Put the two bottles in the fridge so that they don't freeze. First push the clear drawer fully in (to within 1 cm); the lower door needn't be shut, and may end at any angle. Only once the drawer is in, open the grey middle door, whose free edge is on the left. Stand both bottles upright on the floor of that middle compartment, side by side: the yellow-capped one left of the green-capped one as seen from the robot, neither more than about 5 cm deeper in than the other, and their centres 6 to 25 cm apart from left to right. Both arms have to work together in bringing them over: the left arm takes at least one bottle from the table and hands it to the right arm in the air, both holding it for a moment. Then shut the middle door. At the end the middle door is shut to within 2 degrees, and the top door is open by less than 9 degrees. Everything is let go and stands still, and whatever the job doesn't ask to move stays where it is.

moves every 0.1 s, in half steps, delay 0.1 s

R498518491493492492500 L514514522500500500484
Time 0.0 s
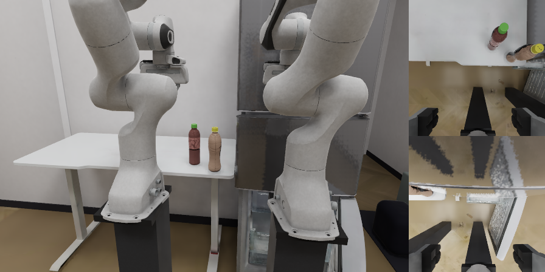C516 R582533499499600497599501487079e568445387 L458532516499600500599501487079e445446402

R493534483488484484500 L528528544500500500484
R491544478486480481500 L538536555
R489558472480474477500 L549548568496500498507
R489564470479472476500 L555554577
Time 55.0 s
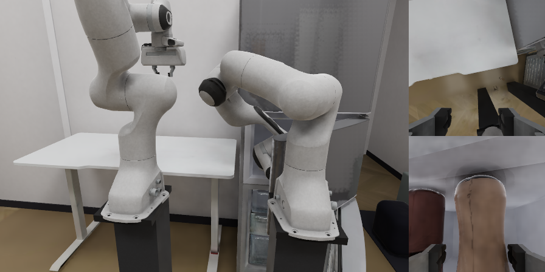C516 R597621550537517591407499537068e518513478 L456515528500600500594500466050e444443410

R466470367469544516500
R434450380463542522460
R406428391460538527460
R384402410460526533460
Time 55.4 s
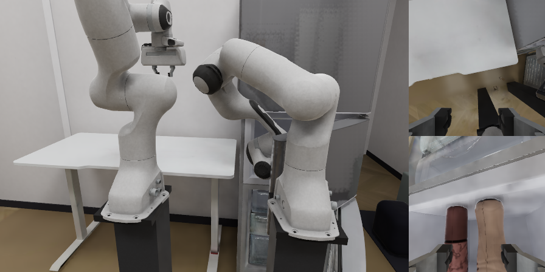C516 R592620532551531580416499554043e515501471 L456515528500600500594500466050e444443410

R374382424462516536469
R385364436465504539490
R399358443466496538500
R416360446469484538500
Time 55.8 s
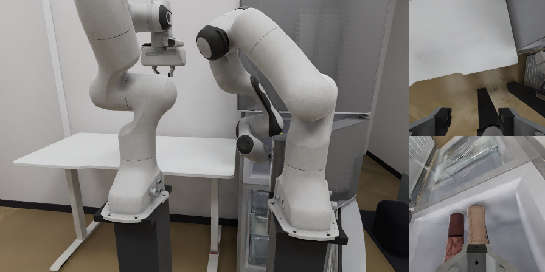C516 R572605524549554569421494561000e524472459 L456515528500600500594500466050e444443410

R427364450471476536500
R443370454475468532500
R455376457478462530500
R471382461483458529500
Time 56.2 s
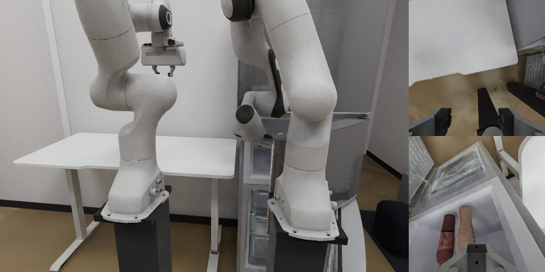C516 R563587521533567567416489553000e546451447 L456515528500600500594500466050e444443410

R484386464484456527500
R504386465489454523500
R521386466493454522500
R548382463499456520500
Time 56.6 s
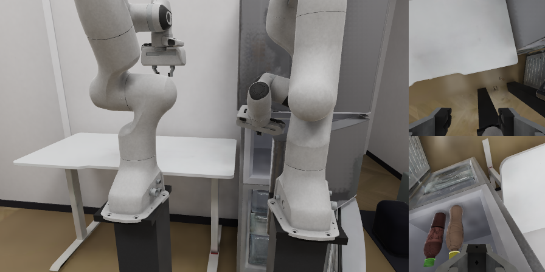C516 R562575519517574565409486539000e571442437 L456515528500600500594500466050e444443410

R568378462503458516500
R591382455508466512500
R605386450511474509500
R617406437509484508500
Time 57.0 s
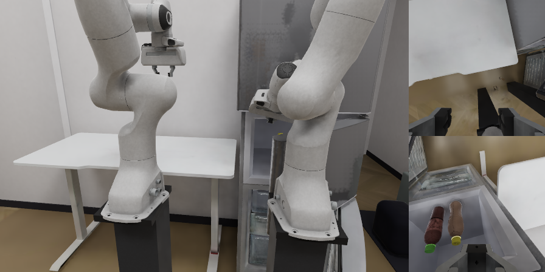C516 R574560515501576565406479526000e595442419 L456515528500600500594500466050e444443410

R627424426507492505500
R623446416504500505500
R615462410501506504500
R574476432
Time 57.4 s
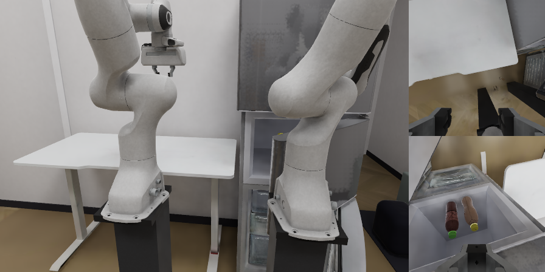C516 R593550506497575566407475525000e598445400 L456515528500600500594500466050e444443410

R535486458
R504492478503494497500
R491496487500492497500
R489498488500492497500
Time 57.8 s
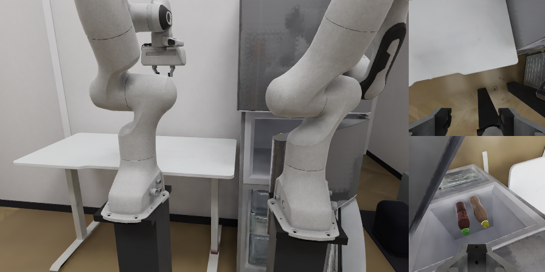C516 R601548501499575566408473529000e595446394 L456515528500600500594500466050e444443410

R492498488500494497500
R498498489
R501498489
R502496493
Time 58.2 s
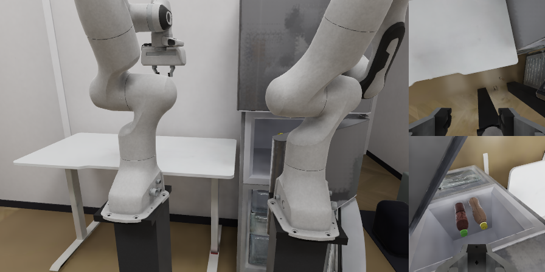C516 R600548500498576565407474527000e595446394 L456515528500600500594500466050e444443410

R500496497
hold
hold
hold
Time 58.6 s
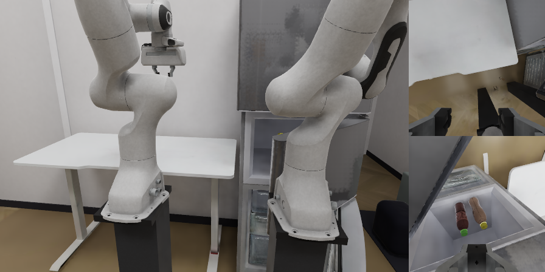C516 R600547499498575566407474526000e594446392 L456515528500600500594500466050e444443410

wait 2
R523504480498506501500
R544508459497512505500
R558510441495516507500
R568512429495518510500
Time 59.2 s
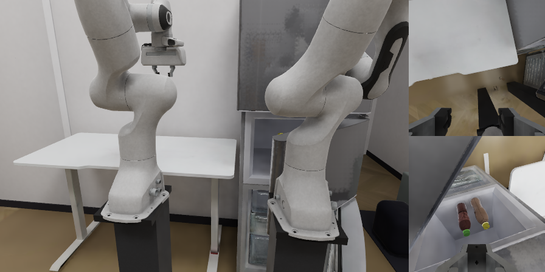C516 R603548497499576565408474529000e594446391 L456515528500600500594500466050e444443410

R570512428494520511500
R567510431494518511500e474500486
R567510431494518511500
R570514431492520509500
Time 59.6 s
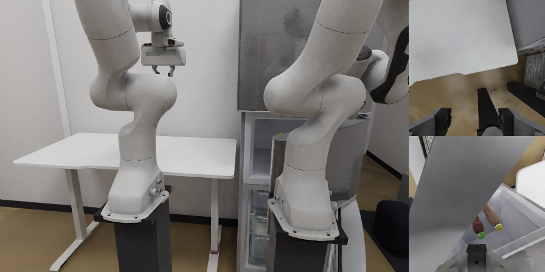C516 R614549485502578563412471538000e590447387 L456515528500600500594500466050e444443410

R567518433491520511500
R565528435488520511500
R567536433484520512500
R564538436481518509500e507476566
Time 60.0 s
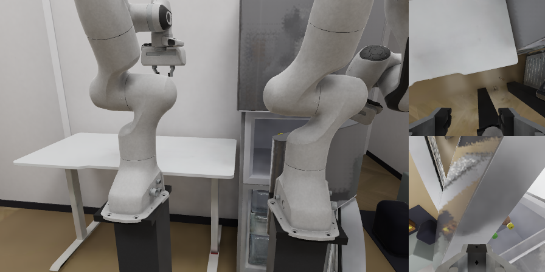C516 R622552475504579561419467548000e588447386 L456515528500600500594500466050e444443410

R556554440474516507500e514472586
R549570446470516505500
R530574468470510505500
R517570493473504505500
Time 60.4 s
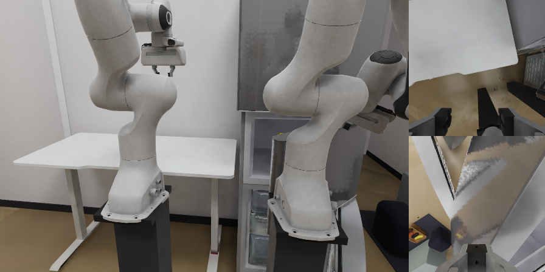C516 R627559467506584553423469556000e589445392 L456515528500600500594500466050e444443410

R509552513477502501500
R506538524483500499500
R505524527489498499500
R505516527493500501500
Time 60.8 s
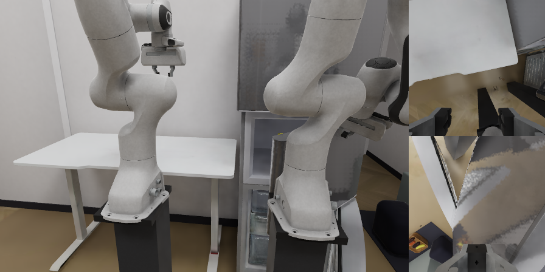C516 R625564468503588548423471557000e593444399 L456515528500600500594500466050e444443410

R507510526496500501500
R505506527497498500500
R503506527498498501500
R500504530500496500500
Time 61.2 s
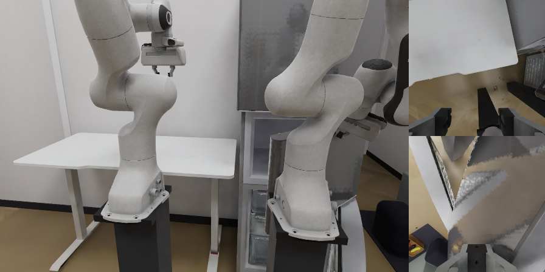C516 R623565472499588548423469555000e596444402 L456515528500600500594500466050e444443410

R498504534500494500500
R493502538500494500500
R490502546502492499500
R485502553503492497500e526506512
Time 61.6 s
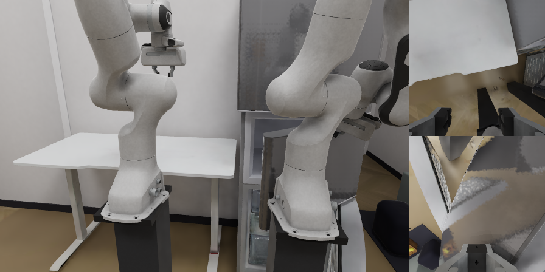C516 R620566475496588548421468552000e598444403 L456515528500600500594500466050e444443410

R483502560505490496500
R482500567506490495500
R481500572508490493500
R481500578509490492500
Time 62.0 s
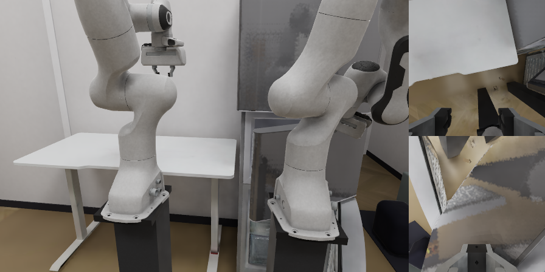C516 R616566482493587549417468545000e601445405 L456515528500600500594500466050e444443410

R483500584509492489500
R483498587509492486500
R486498590511494485500
R489498590511494482500
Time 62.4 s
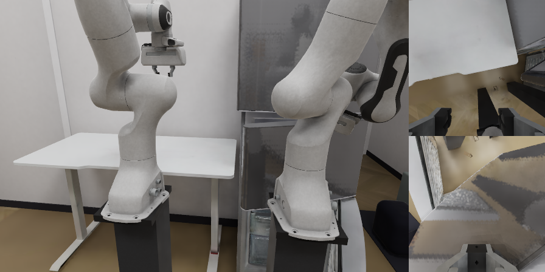C516 R611566493494585552411472536000e606447407 L456515528500600500594500466050e444443410

R493498589511494482500
R497498585511496482500
R503498564508498488500
R506498558508498488500
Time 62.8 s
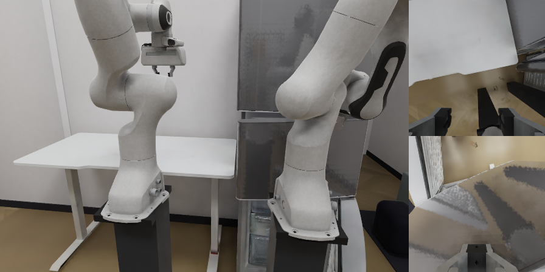C516 R608566504499583556407479529000e610448409 L456515528500600500594500466050e444443410

R511498552508498488500
R511500549508496485500
R511500546508494485500
R512500540508492485500
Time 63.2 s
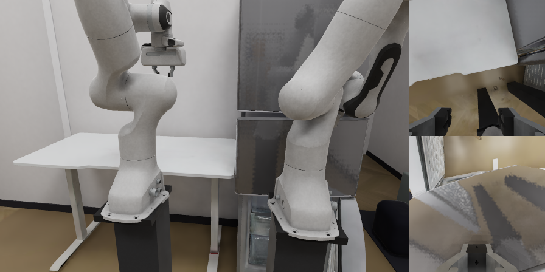C516 R607566508501582558405482527000e612449411 L456515528500600500594500466050e444443410

R513500536507492486500
R512500532506494489500
R515500532508492488500
R513500533508490485500
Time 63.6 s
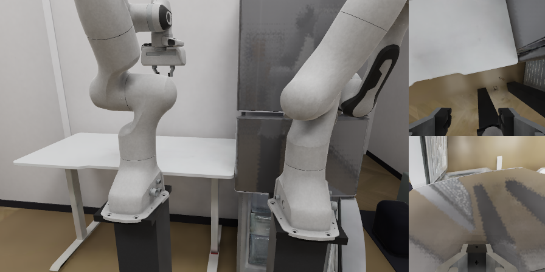C516 R607566512503580560403487522000e614450412 L456515528500600500594500466050e444443410

R515500532507490486500
R514500528506494489500
R514500522505496493500
R513500518503498495500
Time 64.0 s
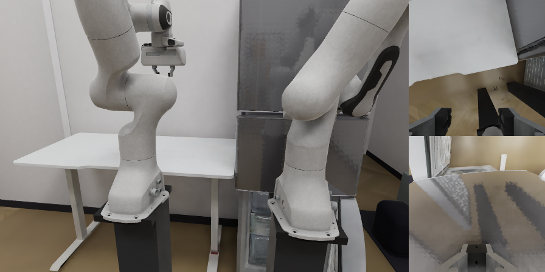C516 R607566514504579561402491517000e616451412 L456515528500600500594500466050e444443410

R515500517
R513500515
R512500514
R508500512
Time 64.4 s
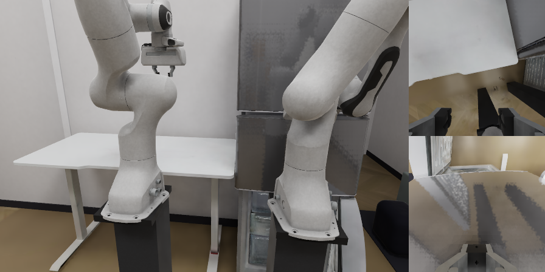C516 R608566515504578562402492517000e617452413 L456515528500600500594500466050e444443410

R505500506
R502500506
R502498506
R502498506
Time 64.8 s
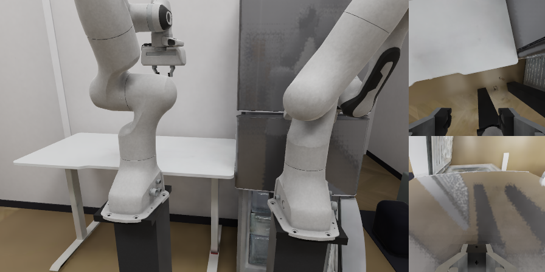C516 R609566515504578562402493516000e617452412 L456515528500600500594500466050e444443410

R502498506
R501494492
R499488477
R497484460502502499540
R492480443500502500540
R486482427498502501540
R481484418498500504540e454488421
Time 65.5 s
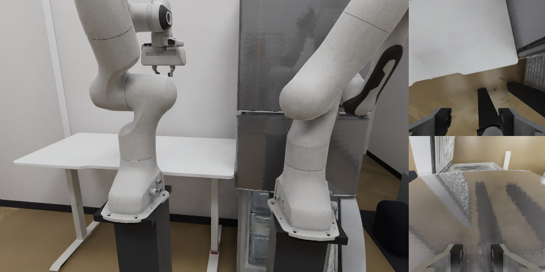C516 R610563513506577563402494517037e615451408 L456515528500600500594500466050e444443410

R477486414497500505534e448490420
R477486414497498505521
R476490433
R479496455
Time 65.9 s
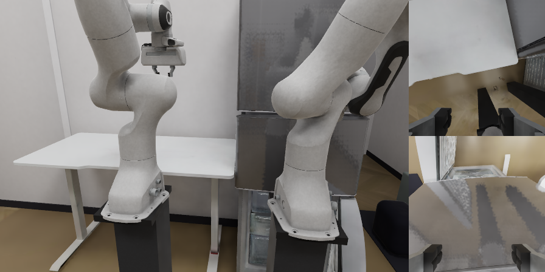C516 R609560502506577564402494517077e609450399 L456515528500600500594500466050e444443410

R478502472
R477504480
R479504482
R481506482
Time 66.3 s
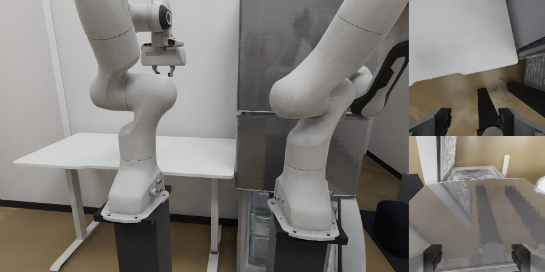C516 R608559501506577564402494516077e607450395 L456515528500600500594500466050e444443410

R485506483
R491506487
R496504493
R500504497
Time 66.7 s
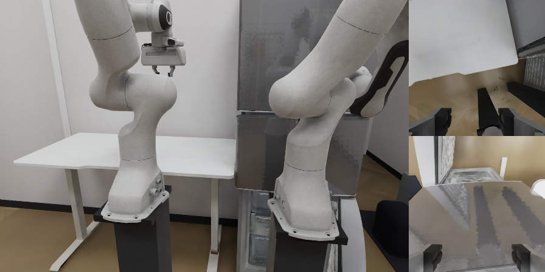C516 R606560499504577563402492516077e606450394 L456515528500600500594500466050e444443410

hold
R503502500
hold
hold
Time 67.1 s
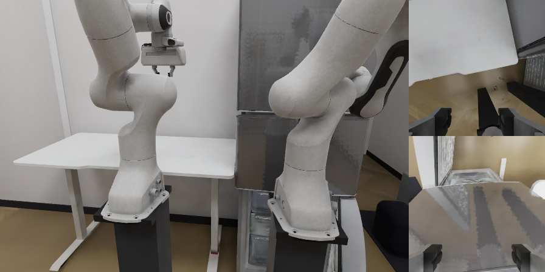C516 R606560498504578563402492517077e606449395 L456515528500600500594500466050e444443410

hold
R503498503
R503498503
R503498503
R503498503
R503498503
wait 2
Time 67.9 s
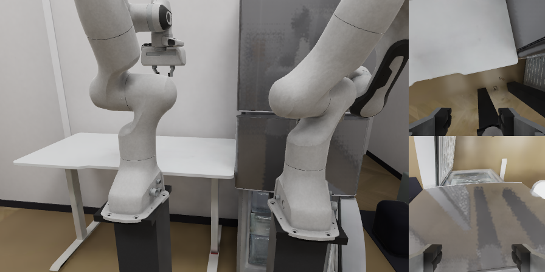C516 R607560498505578562402492517077e605449395 L456515528500600500594500466050e444443410

hold
hold
hold
hold
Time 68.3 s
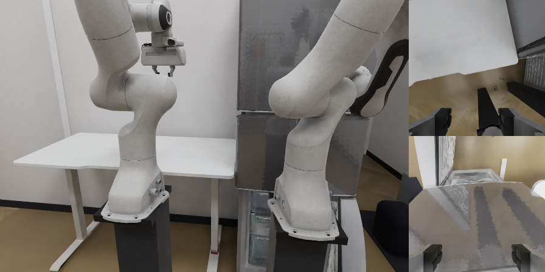C516 R607560498505578562402492517077e605449395 L456515528500600500594500466050e444443410

hold
hold
hold
hold
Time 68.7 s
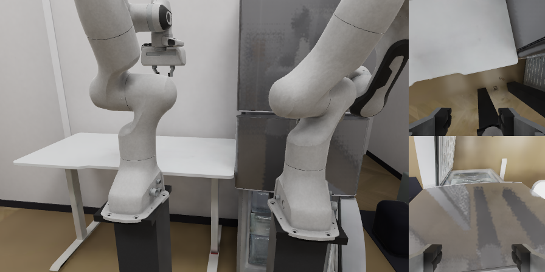C516 R607560499504578562402492516077e605449395 L456515528500600500594500466050e444443410

hold
hold
hold
hold
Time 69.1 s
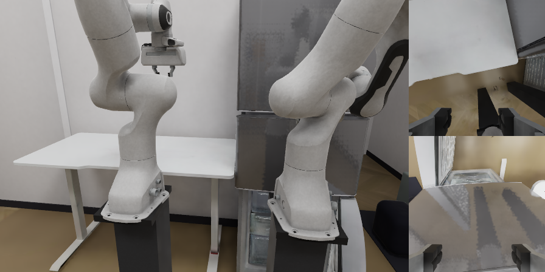C516 R607560499504578562402492516077e606449395 L456515528500600500594500466050e444443410

done
